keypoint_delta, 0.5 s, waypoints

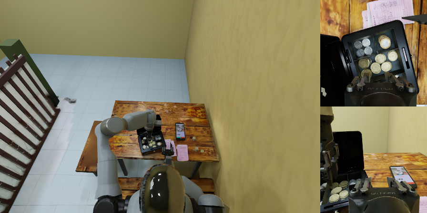R 89 1130 615, 4 30 95, 100 0 -4, 39. L -54 1170 673, 1 100 -1, -1 -1 -100, 37. Camera 1252, 2 75 66, 100 -3 0

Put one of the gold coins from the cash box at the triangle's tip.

R500500500496500500505500500 L506523503501500497501499506
